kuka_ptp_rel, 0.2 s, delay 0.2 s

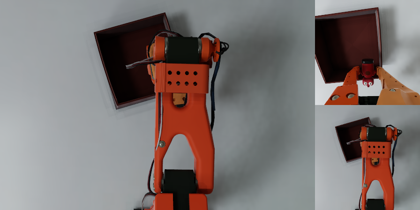R joints -1 26 -30 92 103, 243 11 81, 3 0 -100, 20 -98 0, 25. Camera 172 42 577, 4 -4 -100, 4 -100 4

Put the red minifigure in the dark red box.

PTP_REL {A1 -1.63, A2 -0.06, A3 0.24, A4 0.33, A5 0.12}
GRIP(21.7)
